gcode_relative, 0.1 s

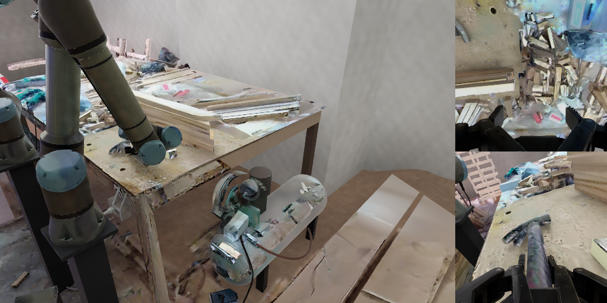R 338 -53 35, -2 86 -51, 96 -12 -24, 34. L 374 370 430, 49 1 -87, 1 100 2, 88. Camera -199 -1113 649, 63 61 -48, 70 -72 0

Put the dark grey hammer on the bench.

T1 G91 G1 X-0.1 Y0.2 Z-1.4 A-0.1 B0.2 C0.0 S51.6
